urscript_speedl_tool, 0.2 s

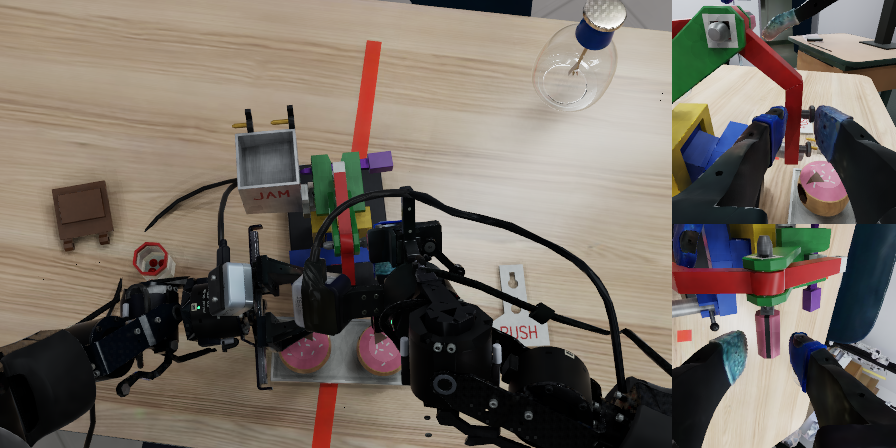R 47 697 218, -17 75 65, -5 -66 75, 26. L 5 752 181, 99 -12 9, 9 0 -100, 19. Camera 895, 0 95 32, 100 0 0

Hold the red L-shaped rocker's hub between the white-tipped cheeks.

speedl(in_tool([-0.028, -0.001, 0.004, -0.70, -0.04, -0.02]), a=5) # right
rq_move(181) # right
speedl(in_tool([0.000, 0.000, 0.000, 0.00, 0.00, 0.00]), a=5) # left
rq_move(247) # left
